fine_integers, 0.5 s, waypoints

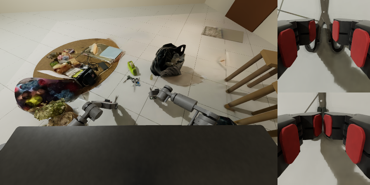R 680 -175 36, 42 6 -91, 15 -99 1, 13. L 571 288 39, 45 -9 -89, -23 -97 -2, 45. Base. Camera 139 1 960, 53 0 -85, -1 -100 0
68024,-17526,3586,-30320,-2378,-6676,1264,57080,28842,3851,29978,-3495,7354,4498,0,0,0

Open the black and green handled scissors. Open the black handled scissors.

68016,-17777,2594,-30352,-2430,-6664,3965,56936,28822,2867,29985,-3496,7324,4309,22,1,-5
